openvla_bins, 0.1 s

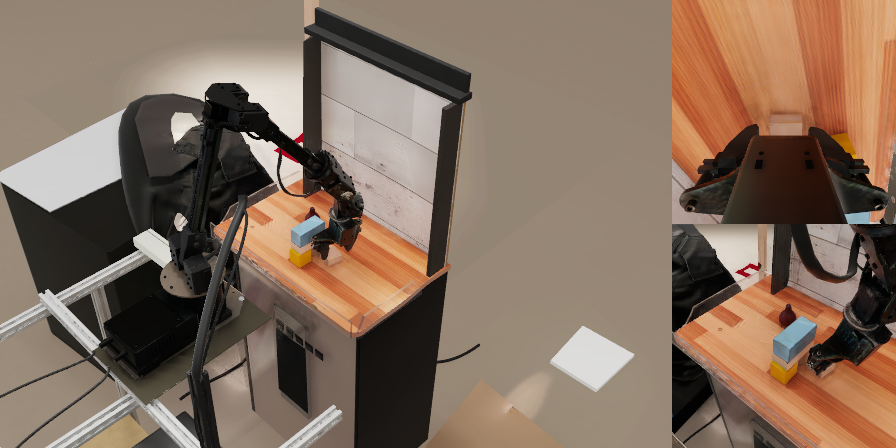R -2 43 1432, -10 64 76, -86 33 -38, 44. Camera 975, 0 -78 -63

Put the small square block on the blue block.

128 129 130 128 128 128 200
